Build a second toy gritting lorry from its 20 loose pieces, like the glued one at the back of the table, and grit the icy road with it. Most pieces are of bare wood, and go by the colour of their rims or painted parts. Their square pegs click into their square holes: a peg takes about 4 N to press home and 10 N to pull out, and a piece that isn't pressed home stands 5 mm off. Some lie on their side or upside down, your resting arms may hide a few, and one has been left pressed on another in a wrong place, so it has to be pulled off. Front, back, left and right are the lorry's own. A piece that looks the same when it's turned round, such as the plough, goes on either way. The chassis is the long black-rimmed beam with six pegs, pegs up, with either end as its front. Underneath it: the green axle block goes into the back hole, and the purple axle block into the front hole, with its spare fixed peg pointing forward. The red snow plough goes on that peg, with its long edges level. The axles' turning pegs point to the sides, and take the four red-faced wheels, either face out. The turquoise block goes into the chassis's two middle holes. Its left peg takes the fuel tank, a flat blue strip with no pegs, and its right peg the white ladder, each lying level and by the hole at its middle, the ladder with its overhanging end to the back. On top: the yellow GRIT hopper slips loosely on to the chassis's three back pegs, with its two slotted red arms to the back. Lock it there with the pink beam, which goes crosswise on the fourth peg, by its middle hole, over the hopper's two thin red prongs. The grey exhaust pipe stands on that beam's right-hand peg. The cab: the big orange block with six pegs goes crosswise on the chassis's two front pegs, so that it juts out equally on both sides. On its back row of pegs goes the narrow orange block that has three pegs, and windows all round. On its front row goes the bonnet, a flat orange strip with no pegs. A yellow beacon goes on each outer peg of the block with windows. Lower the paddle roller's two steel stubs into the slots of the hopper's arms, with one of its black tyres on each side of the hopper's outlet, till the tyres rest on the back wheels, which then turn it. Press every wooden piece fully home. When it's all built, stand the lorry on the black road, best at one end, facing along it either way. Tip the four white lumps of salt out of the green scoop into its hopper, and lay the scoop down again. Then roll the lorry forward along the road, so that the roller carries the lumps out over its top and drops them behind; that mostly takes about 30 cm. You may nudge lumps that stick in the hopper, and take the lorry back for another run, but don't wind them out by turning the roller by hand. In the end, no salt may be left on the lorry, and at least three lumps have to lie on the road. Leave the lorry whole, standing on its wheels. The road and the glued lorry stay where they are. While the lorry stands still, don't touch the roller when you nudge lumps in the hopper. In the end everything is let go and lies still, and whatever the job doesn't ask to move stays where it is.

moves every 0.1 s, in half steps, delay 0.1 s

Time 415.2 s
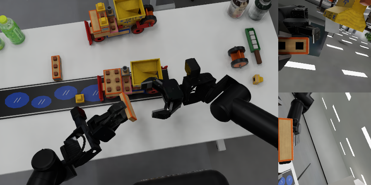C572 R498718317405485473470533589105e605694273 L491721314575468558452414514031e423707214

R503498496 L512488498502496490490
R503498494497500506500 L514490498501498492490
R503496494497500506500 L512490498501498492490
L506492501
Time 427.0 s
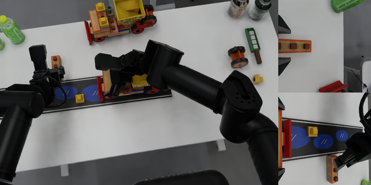C572 R465754345435576492487499599095e559677294 L418761361490576564599500515045e414688248

R517526495499502494490
R512514498
R508504499499500496490
R506500501
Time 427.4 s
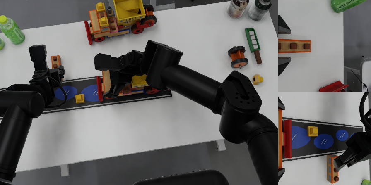C572 R465755345436576493488499599095e559677294 L418761361490576564599500515045e414688248

R504494501500500498490
R502494500
R498494500
R496494501
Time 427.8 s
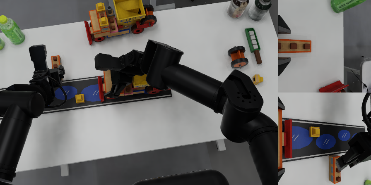C572 R466755345437577493488499599095e559677295 L418761361490576564599500515045e414688248

R496494501
R496494501
R496494501
R496496501
R496496501
R498496502
R498496502
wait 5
R500502500500500500514 L498514512
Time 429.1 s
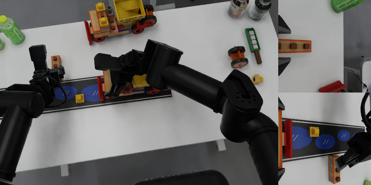C572 R466754345437577492488500599095e559677295 L418761361490576564599500515045e415689249

R500506500500500500511 L498530524
R504502501500500500510 L500534524
R511500498 L500530522
R520490499 L499520518
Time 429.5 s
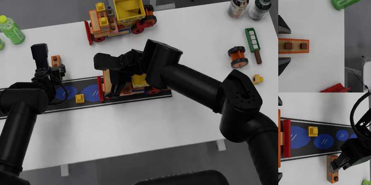C572 R465754345436577492487499599105e559677295 L417766366490576564599500515045e419689253

R528484505 L500514512
R527484507 L498510510
R518494503 L499506504
R514496500 L502502502
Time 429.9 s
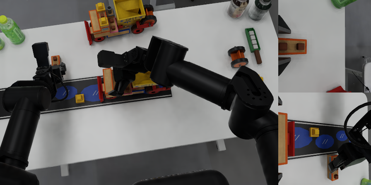C572 R468750345436577492487499599105e564675296 L417769368490576564599500515045e423688257

R516496501 L502502502
R518494503
R516494501 L502502500
R516496501 L500502502
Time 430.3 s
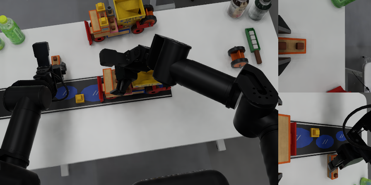C572 R470747345436577492487499599105e568674297 L417769368490576564599500515045e423688257

R516496503 L500504502
R514500502
R510504500 L500502500500502498460
R508506499 L500500500500502498460
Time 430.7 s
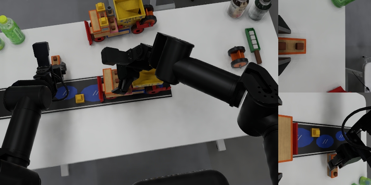C572 R472746345436577492487499599105e569674298 L418769369491576564599500514033e424688258

R506508499 L498500500500500500467
R506508499 L498500500500500500470
R506508499 L500500500500500500470
R506506499 L500500500500500500470
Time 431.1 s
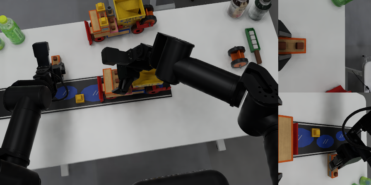C572 R472746346436577492487499599105e570674298 L417769369491576564599500514031e423688258

R504506499
R502504498
hold
hold
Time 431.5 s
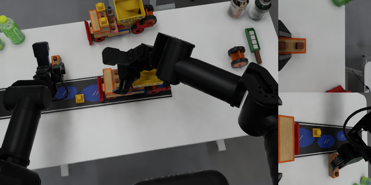C572 R472746346436577492487499599105e571673298 L417769369491576564599500514031e423688257

hold
R528466501506484501494 L517462493
R554430503514470500494 L533422487
R568408515520466501490 L553406488
R565408509520464501493 L561416484
R560436506516470501492 L568442479
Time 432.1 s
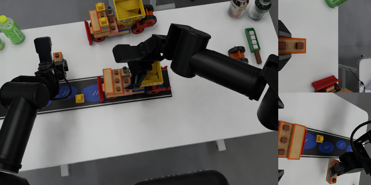C572 R483734345438577486468491594097e581667300 L424755366490577564599500515031e418688253

R552458503514474500494 L566458478
R545474497512476500500 L562472478
R545488495512476500500 L566474480
R548502492512476500500 L570476479
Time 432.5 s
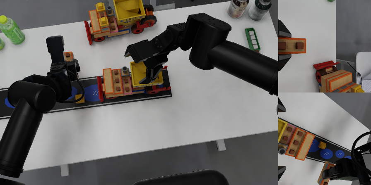C572 R494726345441579482448481583090e591662300 L438746361490576564599501515031e417690250

R548508492510478500500 L570478479
R548510492510478500495 L568478479500504500490e527526494
R550514490510476500495 L570476479e531528495
R548516490510478500500 L570476479
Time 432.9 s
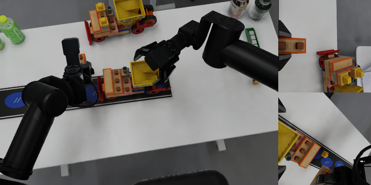C572 R502727343444580479436475573088e595662299 L449742358490576564599502514031e421694249

R550518492510478500500e518514489 L568478479
R550516490510476500500e516514490 L568478479
R546514491510478502500 L570478479
R546512491510478500500 L571482477
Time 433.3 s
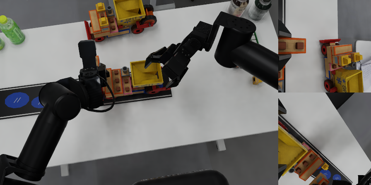C572 R513731340448582475424469557086e599664297 L464737353490576564599501514031e427698249

R550514490512476500500 L575488476
R548516490510478500500 L573494475
R557518489512474500494 L556514483
R565520486516468501494 L536534488
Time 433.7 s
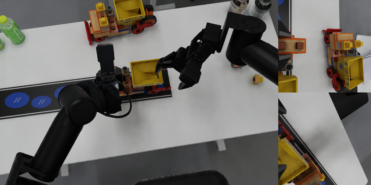C572 R523733338453584473415464538085e601664296 L476736349491576564599501513031e432701249

R545514495508482499495 L520528491
R544512493508482499500 L509518493
R557516485514470500500 L502508498
R542512493508480499500 L502508498
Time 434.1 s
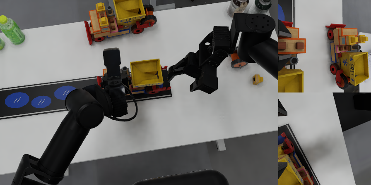C572 R532736336457586473410462522080e601664296 L478740348491576564599501513031e434702248

R543510497508480499500 L502504498
R554514491514470502500
R565514501518468503494
R564514506518466501494
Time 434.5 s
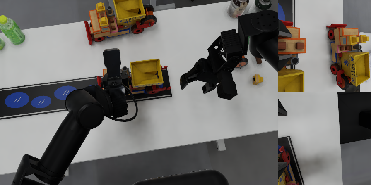C572 R546741334463589473408461497079e601664297 L478740348491576564599501513031e434702248

R556512515516466501494
R551510525515466505500
R552510529515466505500
R561510534518460503500e515460507 Le491494505
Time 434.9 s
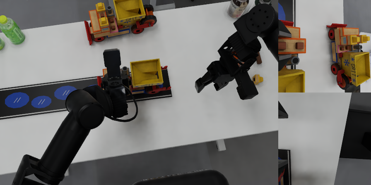C572 R557745336468591474412462473073e599661298 L478741348491576564599501513031e434702248

R571512536520456501495e528456503 Le489494504
R583516536523454498495e537458496 L496498501
R583518528521456497495
R573518524516460499500
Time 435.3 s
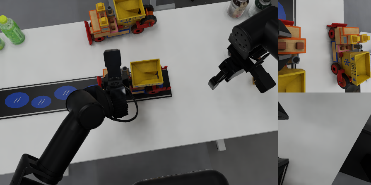C572 R571749343474594479424466444069e604656297 L479741348491576564599500513031e433702248

R567518523516464499500
R565518523516464499500
R565518523516466499495
R565518525516466499495
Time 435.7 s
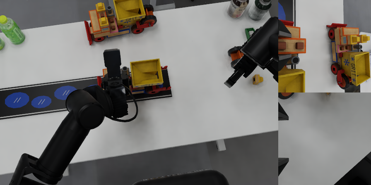C572 R584753349479596484442475422066e611654294 L478741348491576564599501513031e433702248

R565518525516466501494
R567518523516466501500
R570522520514466498494
R571526514514466498495
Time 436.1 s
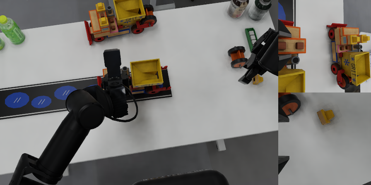C572 R597757354481598491465485407060e617654290 L478741348491576564599501513031e433702248

R564526506514470500491
R557522501512476500493
R547518500508480499500
R528510501504490499500
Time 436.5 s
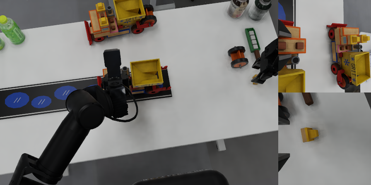C572 R607761356482598496484494401052e621656287 L478741348491576564599501513031e433702248

R522510500504492499494
R520510503506488501494
R526510500506490499495
R524508500504494499500
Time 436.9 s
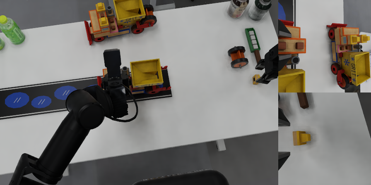C572 R610762356482598498491496401047e621657286 L478741348491576564599501513031e433702248

R518506501504494501500
R516506503504494499500
R518506501504494499500
R516506501502492500500
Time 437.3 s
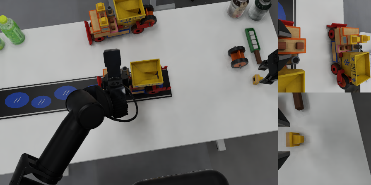C572 R614764356482598500496500400046e622658285 L478741348491576564599501513031e433702248

R514504500
R506504501 Le491494503
Le491494503
hold
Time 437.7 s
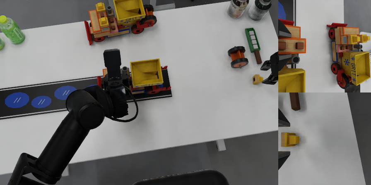C572 R616764356482598500498500400046e622659285 L479741348491576564599500513031e433701248

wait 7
L500504500
L502506498
L502510498
L503512496
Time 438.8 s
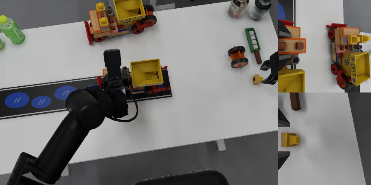C572 R616764356482598500498500400045e622659285 L479741348491576564599501513031e432701248

L501512496
L500510498
L500508498
L500508498
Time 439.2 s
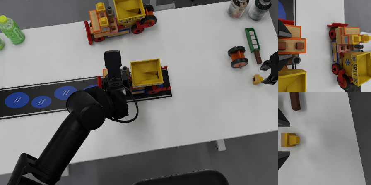C572 R616764356482598500498500400045e622659285 L479742348491576564599501513031e432701248

L500506498
L500506498
L500508498
L500508498
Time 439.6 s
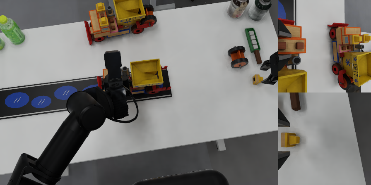C572 R616764356482598500498500400045e622659285 L479743348491576564599500513031e432701248

L500508498
L500508498
L500508498
L500506498
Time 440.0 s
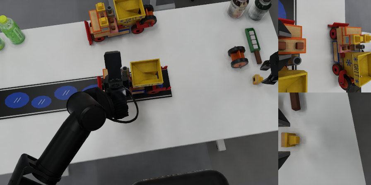C572 R616764356482598500498500400045e622659285 L479744348491576564599500513031e432702248

L501504496
L501504496
L501504496
L502504498
hold
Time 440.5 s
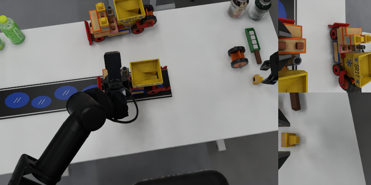C572 R616764356482598500498500400045e622659285 L478744348491576564599501513031e432702247

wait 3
L502506498
L502510498
L501518496
L499522494
L496528489498500502490
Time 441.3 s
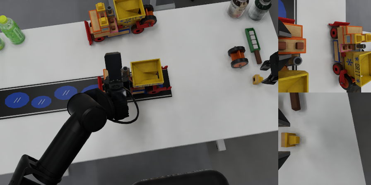C572 R616764356482598500498500400045e622659285 L479745348492576565599500513031e433702247

L492530487495500503490
L490526486493500503490
L494522487493500503490
L495512491495500503490
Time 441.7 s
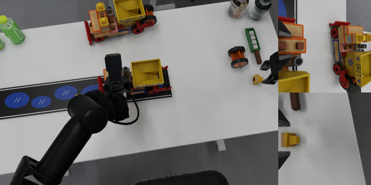C572 R616764356482598500498500400045e622659285 L479746348491575565599500513031e433702247

L496502497498502502490
L498496498
L498492500
L498492502
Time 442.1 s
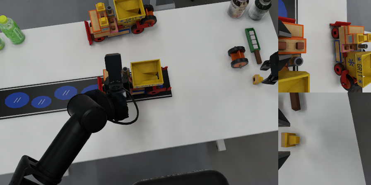C572 R616764356482598500498500400045e622659285 L479746347492576564599500513031e432702247

L497494504
L497494504
L497494504
L497494504
L497494504
L497494504
L497494504
L499494504
L500496502
L500496502
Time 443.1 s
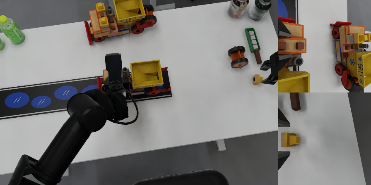C572 R616764356482598500498500400045e622658285 L479746347491576564599501512031e432702247

L500496502
L500496502
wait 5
R490494500502500490500 L500502500500500500514
R480490501501500480500 L500506500500500500511
R469482501500500478500 L501502496500500500509
R473482504500500476500 L502504486
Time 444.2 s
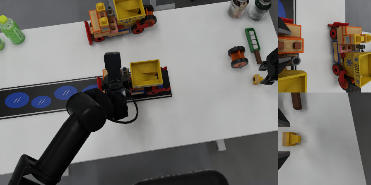C572 R614764355492600500497500400045e622656286 L479745348491575565599500513040e432702247

R479488505502498486500 L503484468
R488494502 L504468452
L509460445496502497500
R506498501 L514462441495502495500
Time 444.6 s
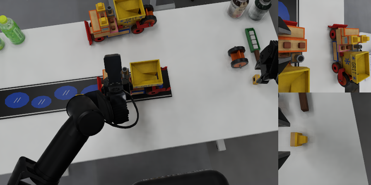C572 R610762356500600500498500400045e621654287 L480737341492576565599499513041e430702244

R504498503 L509476455495502495500
R504498503 L516480454492502489500
L519478444489502482500
L524472441489502480500
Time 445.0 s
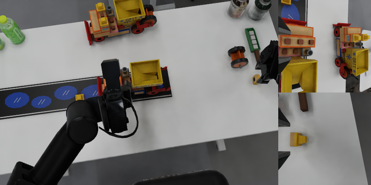C572 R610762356500600501498501400045e621654287 L483730333498578562599492513041e429703241

L522472441489500480500
L524472439489502480500
L522476443491502482500
L512488463494500489500e474490488
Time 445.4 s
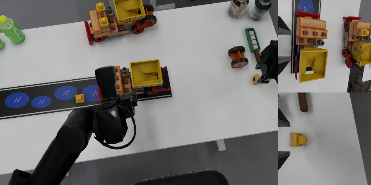C572 R611762356500600501498501400045e621654287 L488721321512581557596476513041e427704236

L511494469493500491500e468484495
L511492467493502493500
L513490468493504493500
L510496473495502493500e474486496
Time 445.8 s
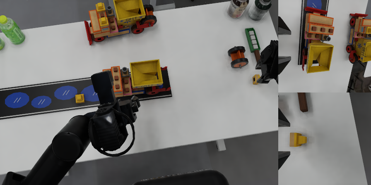C572 R611762356500600501498501400045e621654287 L490717317518582555594470514041e423703235

L507500481495500495500e468480499
L505502481496502497500
L507500483496502497500
L507502483497502495500e475482502
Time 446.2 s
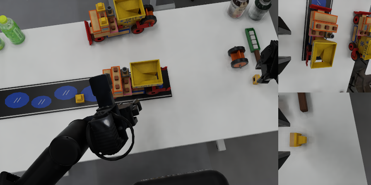C572 R611762356500600501498501400045e621654287 L492715313522582553593466514041e419700235

L507502485497502495500e471476503
L503502484
L504504488
L501508492e494494501
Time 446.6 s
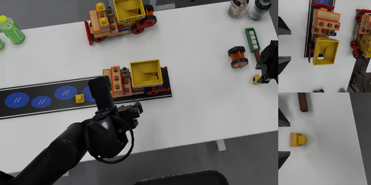C572 R611762356500600501498501400045e621654287 L493713311524581553592464514041e416697235

L501510494e494494501
L501510494
L501510494
L501510496
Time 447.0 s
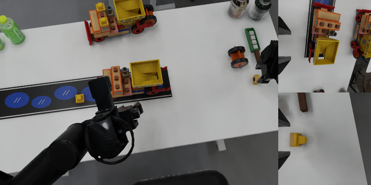C572 R611762356500600501498501400045e621654287 L493714311524582553592464514041e415697235

L501510496
L500508498
L500504498
hold
